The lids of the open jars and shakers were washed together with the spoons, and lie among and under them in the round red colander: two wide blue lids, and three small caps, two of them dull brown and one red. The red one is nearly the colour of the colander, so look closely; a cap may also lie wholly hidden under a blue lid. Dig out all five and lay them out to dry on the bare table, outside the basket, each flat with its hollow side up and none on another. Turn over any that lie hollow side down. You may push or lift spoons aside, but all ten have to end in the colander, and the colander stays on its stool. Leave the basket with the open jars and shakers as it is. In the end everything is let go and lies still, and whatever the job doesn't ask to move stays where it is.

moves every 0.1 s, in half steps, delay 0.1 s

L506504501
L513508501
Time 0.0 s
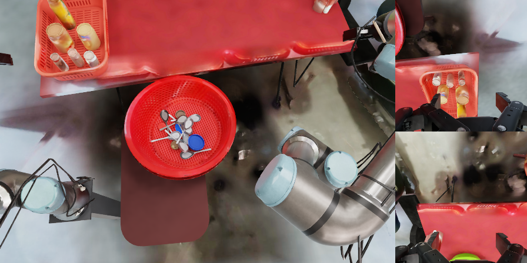C570 R620680397495587549401501489087 L342679374495588548400499492088

L537524501496500501500
L560540503493500500500
L598566506487500499500
L628586507484500498500
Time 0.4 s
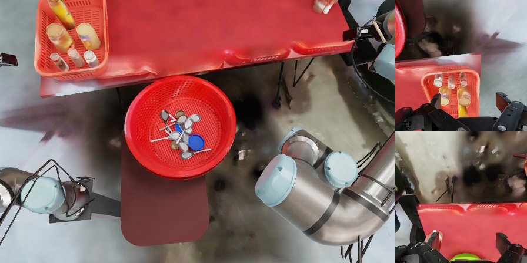C570 R620680397495587549401501489087 L347682374495589546400499492088

L657604510482500498500
L676618511480500499500
L688626510479500497500
L694630511477500499500
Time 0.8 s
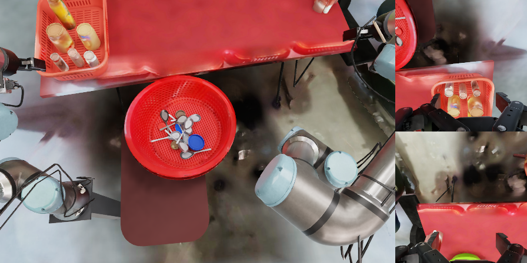C570 R620680397495587549401501489087 L366695376496592539400499493088

L697632509477498499500
L698632510477498499500
L700634509477498499500
L700634509477500499500
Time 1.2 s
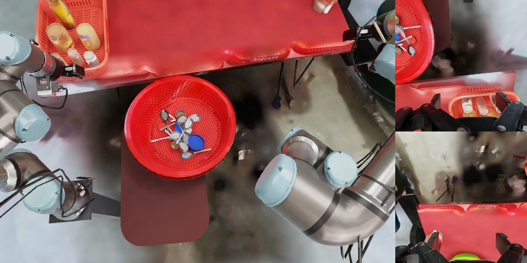C570 R620680397495587549401501489087 L390710377497595530400499492088

L700634509479500497500
L700634509479500497500
L700634509479500497500
L701634508477500499500
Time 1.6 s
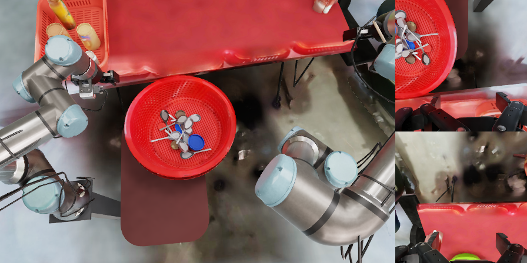C570 R620680397495587549401501489087 L413726379498598521400499492088

L701632508477500499500
L700634509477500499500
L698636510479500497500
L695640510479500497500
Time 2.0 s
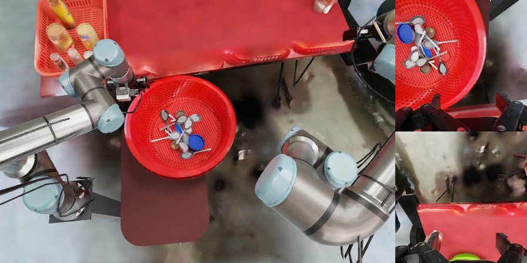C570 R620680397495587549401501489087 L437742380498599512400499492088

L691646510482498498500
L686652511483498497500
L671650510486498497500
L657646510487500499500
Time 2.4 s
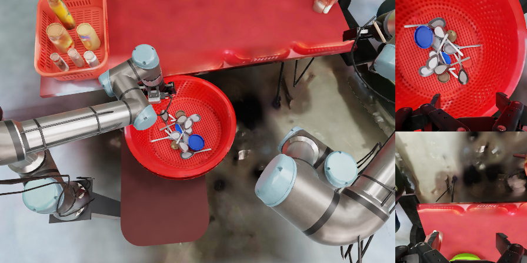C570 R620680397495587549401501489087 L460759382499600505400500492088

L629624509490500500500
L607604507492500498500
L573572504
L546546503
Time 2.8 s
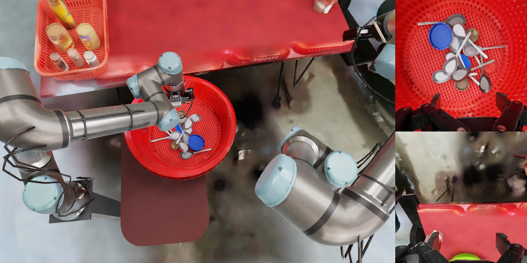C570 R620680397495587549401501489087 L475774383500600501400500492088

L524526500
L513512501
L507506500
L504502499
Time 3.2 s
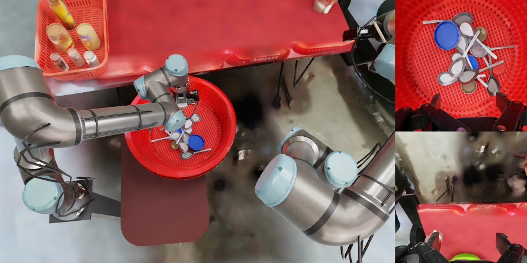C570 R620680397495587549401501489087 L477776383500600500400500491088

L504502499
hold
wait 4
L502504496501496502460
L505506494499490503460
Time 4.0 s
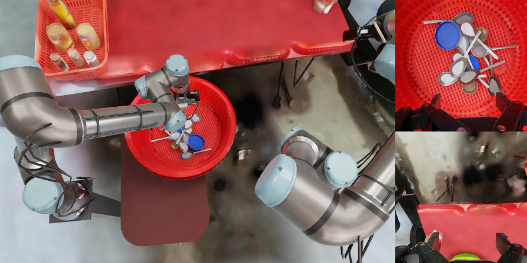C570 R620680397495587549401501489087 L478777383500600500400500491088

L520520479501470509460
L532532466502450513490
L553554442505416521460
L571572423506390527460
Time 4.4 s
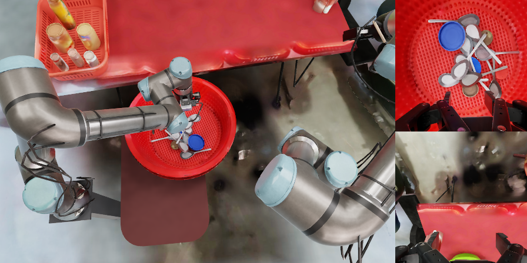C570 R620680397495587549401501489087 L481779380497600500403497477047

L581588409507370532469
L588600402508360533469
L576604409507374532481
L563606418506390527500
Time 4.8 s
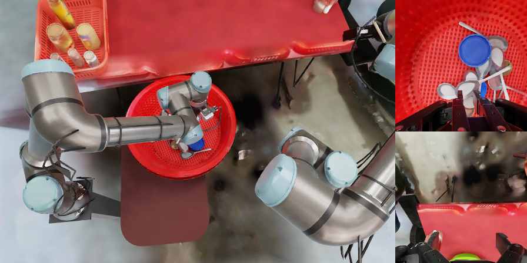C570 R620680397495587549401501489087 L491790369485599497429487431017

L540594439505420521500
L522580458503446515500
L509556474501468509500
L503534486501482504500
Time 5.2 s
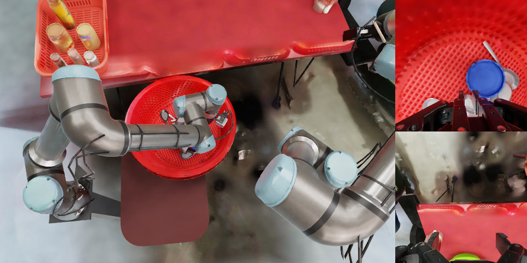C570 R620680397495587549401501489087 L496801362478597493456483412017

L500518493501492502500
L501508497
L499504498
hold
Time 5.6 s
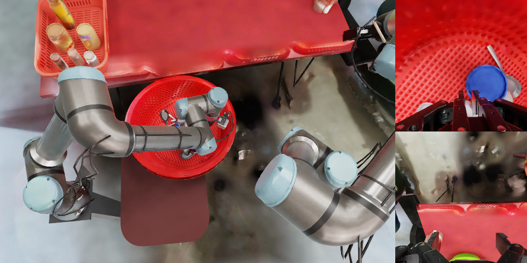C570 R620680397495587549401501489087 L496803361478597492459483410017

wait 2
L499510498
L501516494498500501500
L503524493
L504528492497500502500
L508528490
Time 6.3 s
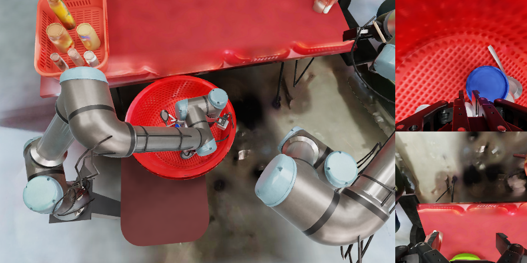C570 R620680397495587549401501489087 L496805361477597492459483410017

L507522493
L503522493
L499524496
L498526497
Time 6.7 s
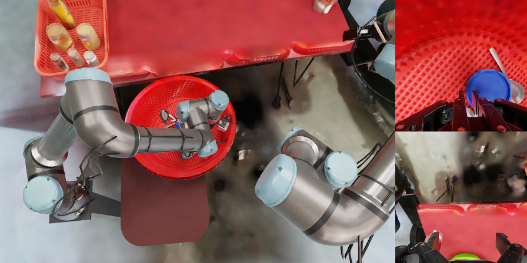C570 R620680397495587549401501489087 L497808360477597491459482410017

L495530496
L492532496
L492528496
L495520496
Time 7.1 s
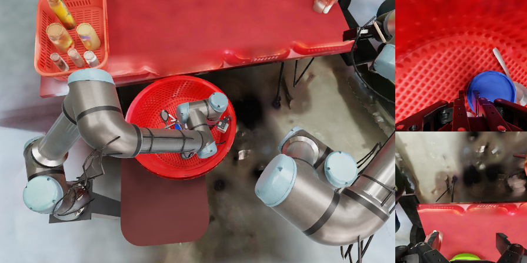C570 R620680397495587549401501489087 L496812360477597491459482410017

L496514498
L499508498
L499504498
hold
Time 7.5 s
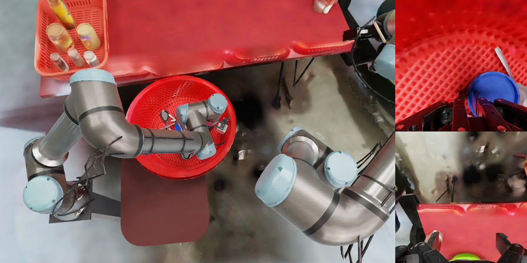C570 R620680397495587549401501489087 L496813359477597491459482410017

hold
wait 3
L500500500497498499484
L500500500497500499484
L500500500498500501484
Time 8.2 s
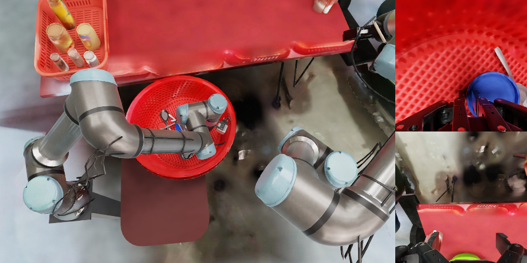C570 R620680397495587549401501489087 L496813359477597490459481411017

L499498503
L501496502
L501494502
L499476503
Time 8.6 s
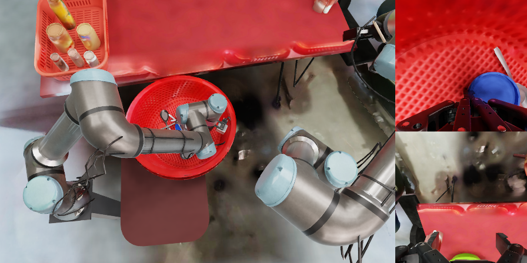C570 R620680397495587549401501489087 L495813359476597490459481411002

L501460504
L494426519499510496499
L489396534500522493499
L471374571500548486499
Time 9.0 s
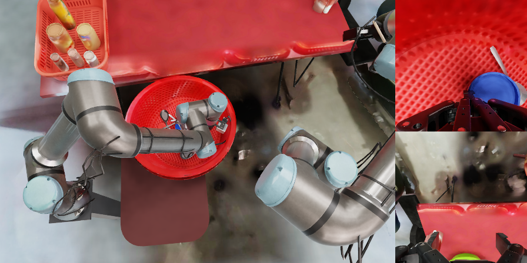C570 R620680397495587549401501489087 L495808360477597490458481412002

L453362602499572481499
L435362639496600473499
L421364668496622469499
L416374678496630466499
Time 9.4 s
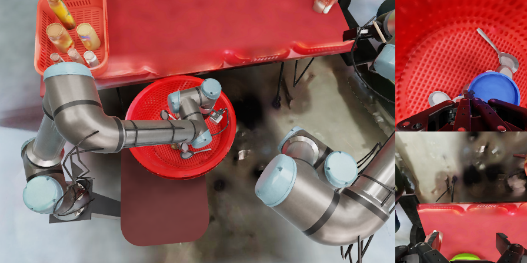C570 R620680397495587549401501489087 L489792372483598495430484430002

L414382679498632465499
L424402655500614471499
L436416633500598476499
L454442592500568483499
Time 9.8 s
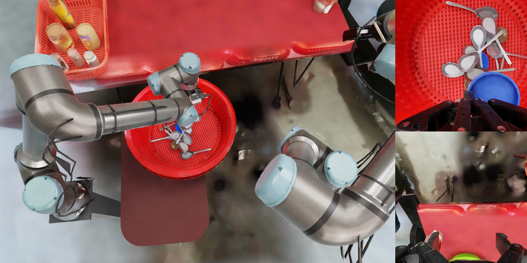C570 R620680397495587549401501489087 L480780392495600499404495474002

L473460560500542490499
L485476535500522493499
L494484519501510497499
L497490509
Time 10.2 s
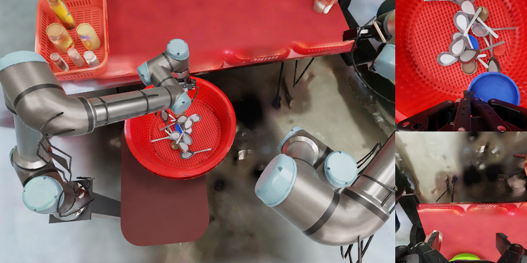C570 R620680397495587549401501489087 L477776399499600499400499491002

L499492506
L499494503
L499494503
L501494504
L501494504
L501494504
L499494503
L499494503
L499496503
L499496503
L499496503
L499496503
L499496503
L499496503
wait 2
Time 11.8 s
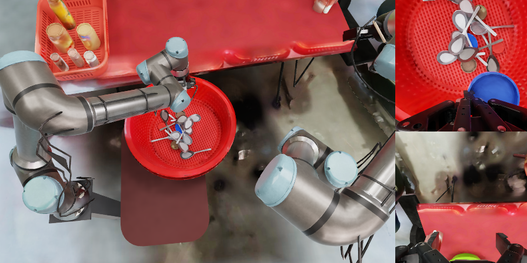C570 R620680397495587549401501489087 L476775400499600500400499491002

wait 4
L499496503
L497490507
L488468525499500498499
L480448542
L466426574497500495499
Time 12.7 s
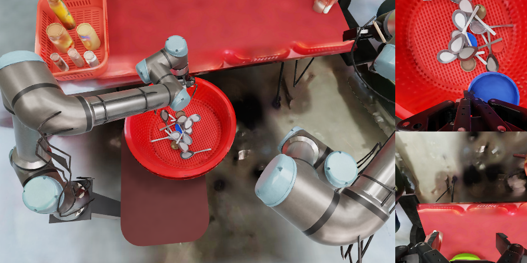C570 R620680397495587549401501489087 L476773402499600500400499491002

L452412600496500493499
L436422633496500493499
L424436658494500492499
L416470675494500492499
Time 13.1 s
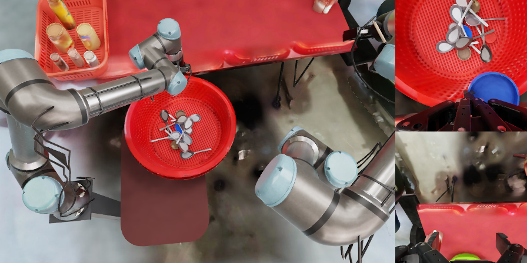C570 R620680397495587549401501489087 L470763414502600498400502491002

L412500683494500492499
L419536669496500493499
L425564653496500493499
L440588621
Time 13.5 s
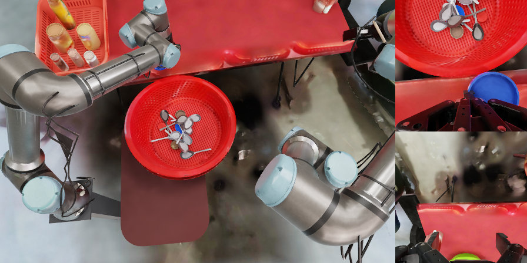C570 R620680397495587549401501489087 L460763436505600496400505491002

L452602593
L467598566
L479590543
L488570525
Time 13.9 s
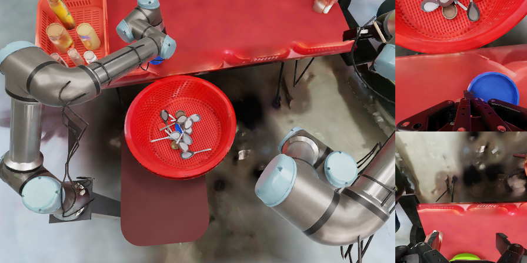C570 R620680397495587549401501489087 L454774446506600496401506491002

L495552513
L497534507
L499522503
L500514500
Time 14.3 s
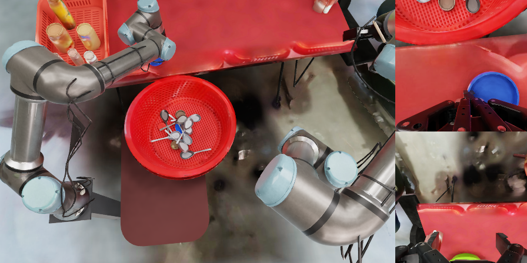C570 R620680397495587549401501489087 L454779448507600496401506491002

L499510498
L499506498
L499504498
hold
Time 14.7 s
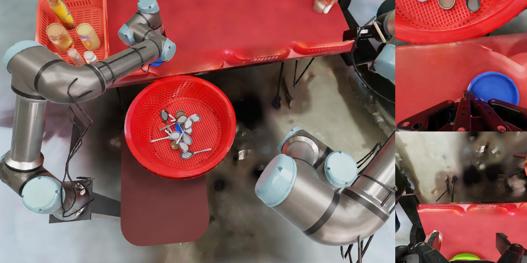C570 R620680397495587549401501489087 L454780448507600496401506491002

hold
hold
L499496498498500501520
L499492498498500501520
L501472494498502501520
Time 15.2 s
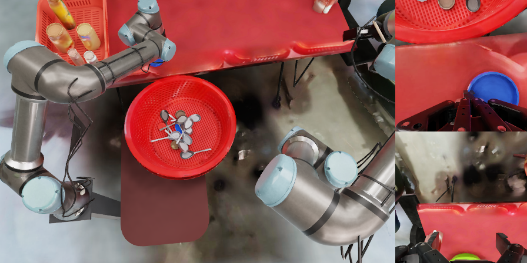C570 R620680397495587549401501489087 L453780448506600495401506491002

L503452491500502500520
L510418472503506501506
L516388455503510501500
L526386414503518501500
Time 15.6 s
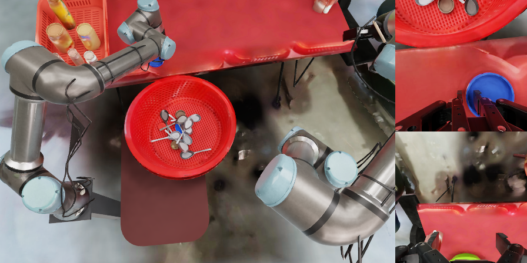C570 R620680397495587549401501489087 L454774446506600495400506493022

L534392383504524502500
L544422344504532502500
L553452314505538504500
L557480292505542504500
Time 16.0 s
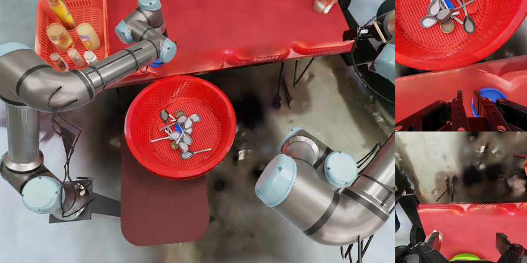C570 R620680397495587549401501489087 L458763431505600495400505503022

L562498279507544503500
L562514271507544503500
L564526270507544503500
L562546274507542503500
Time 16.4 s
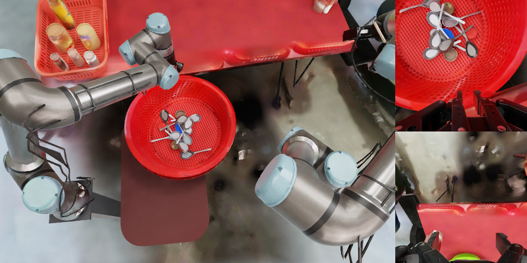C570 R620680397495587549401501489087 L466764405502600497402503521022

L561562280505540504500
L556588298505534504500
L550606314505528504500
L540622349504522502500
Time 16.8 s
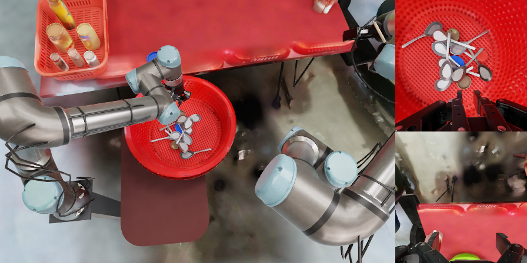C570 R620680397495587549401501489087 L473772379500600498407501537022

L533632378503516501500
L520634416503512501500
L513630445501508502500
L507610468
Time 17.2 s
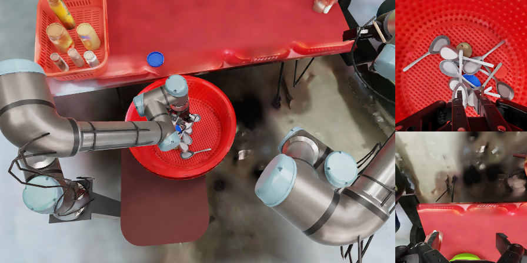C570 R620680397495587549401501489087 L477788365500600500410500543022

L503590483
L502562492
L501538497
L502520499
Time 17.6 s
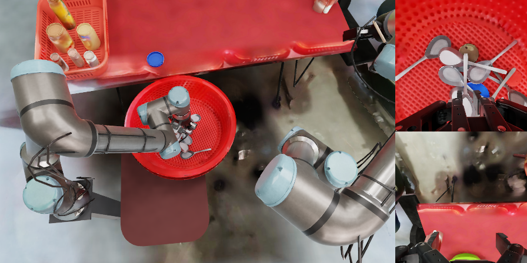C570 R620680397495587549401501489087 L478798364499600500410500544022

L500510500
hold
hold
hold
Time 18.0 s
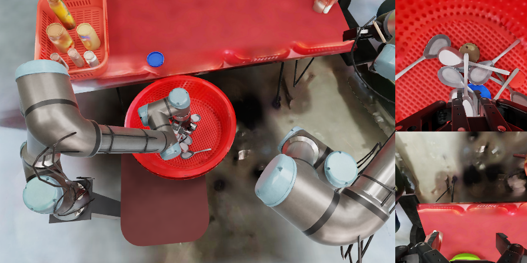C570 R620680397495587549401501489087 L478800364499600500410499544022

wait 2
L499504496
L499510491
L497518488
L495522486501502497500
L495526489
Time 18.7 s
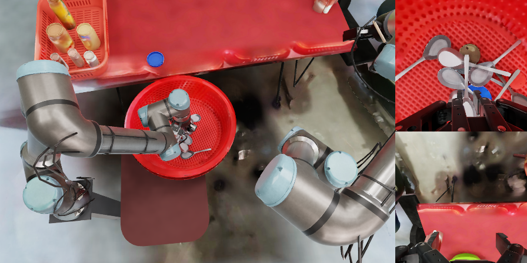C570 R620680397495587549401501489087 L477801362499600500410499544022

L497528492
L499530496
L501532497
L501526497
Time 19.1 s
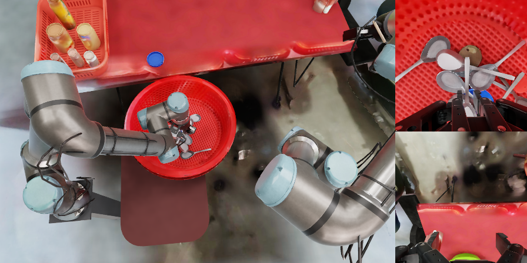C570 R620680397495587549401501489087 L477804362500600500410500544022

L499518498
L499510498
L500506500
hold
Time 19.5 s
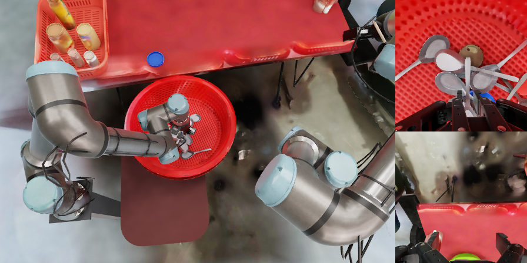C570 R620680397495587549401501489087 L477806362500600500410500544022

hold
hold
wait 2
L502498499500500500479
L500498500500500500479
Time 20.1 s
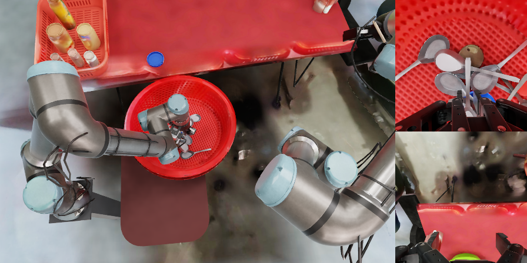C570 R620680397495587549401501489087 L477807362500600500410500545022

L500498500500500500479
hold
L500494500500500500492
L500492500500500500492
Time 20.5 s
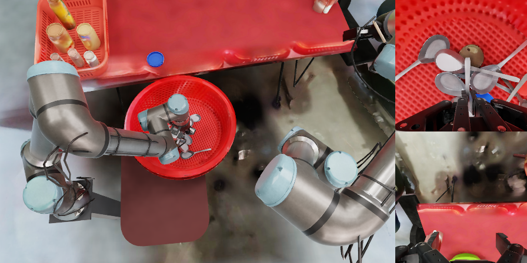C570 R620680397495587549401501489087 L477807361500600500410500545008

L504478499500500500492
L509464499
L531456496
L553452493
L583464490
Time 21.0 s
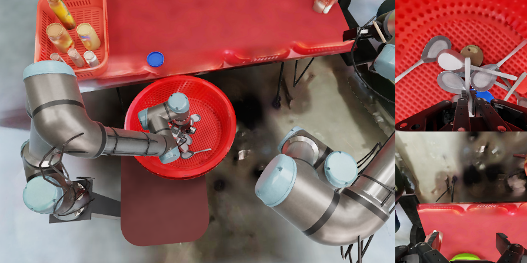C570 R620680397495587549401501489087 L479803361500600500410500545008

L605478487
L600500487
L589522488
L562540492
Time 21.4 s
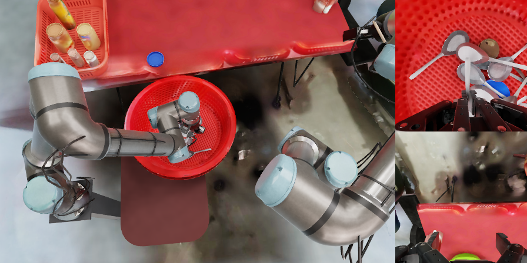C570 R620680397495587549401501489087 L490801360500600500410500545008

L539550493
L521550495
L512544497
L506532498
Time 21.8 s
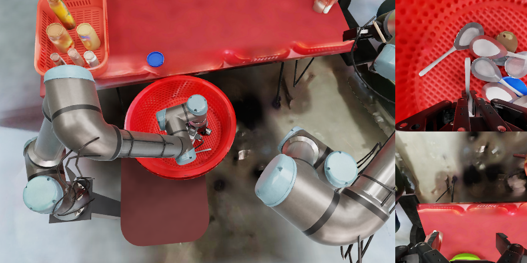C570 R620680397495587549401501489087 L495806360500600500410500545008

L503520498
L502512499
L502506499
hold
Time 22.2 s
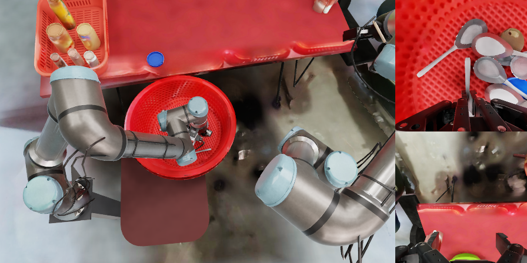C570 R620680397495587549401501489087 L495809359500600500410500545008

hold
hold
hold
hold
L498496501500500500514
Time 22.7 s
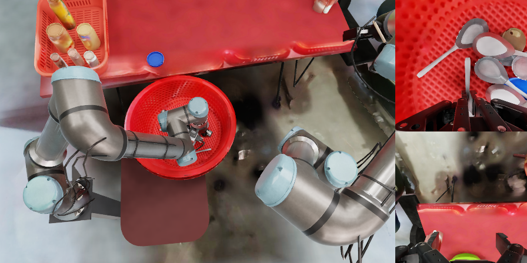C570 R620680397495587549401501489087 L495809359500600500410500545008

L498496501500500500513
L498484501500500500513
L500474500500500500513
L491454504500504500505
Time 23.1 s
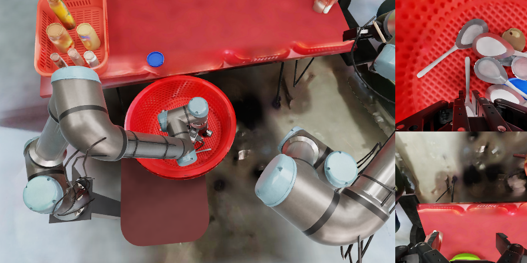C570 R620680397495587549401501489087 L495808359500600500410500545022

L482436510500510500500
L452430525500530500500
L419430541500546500500
L382448561500570500500
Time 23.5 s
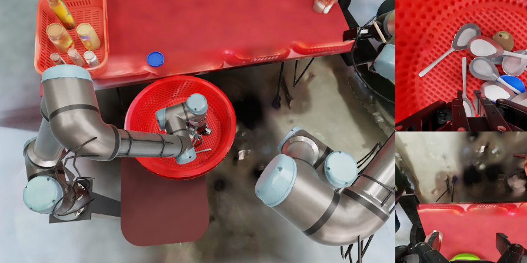C570 R620680397495587549401501489087 L492801361500600500414500551021

L350466575500588500500
L345490578500592500500
L350508575500590500500
L382522558500570500500
